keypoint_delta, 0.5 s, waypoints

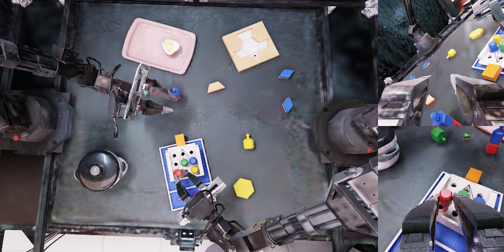R -24 651 -38, -60 36 71, 75 -4 66, 16. L -49 593 152, 93 21 -31, -37 60 -71, 29. Camera 708, 0 99 15, 100 0 0

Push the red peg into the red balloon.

R495496500509496510487498491 L500499499499505499501499505
